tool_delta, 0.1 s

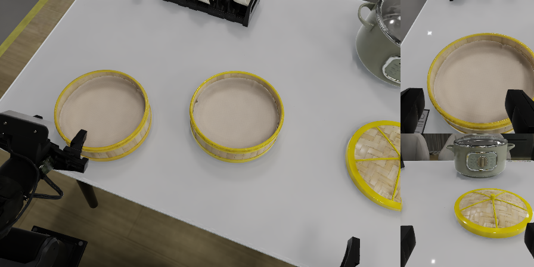R 299 582 67, 30 19 94, 95 1 -30, 90. L -264 574 290, 13 50 86, 95 19 -25, 69. Camera 737, 0 90 44, 100 0 0

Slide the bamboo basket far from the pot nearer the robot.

L513486519498481498492
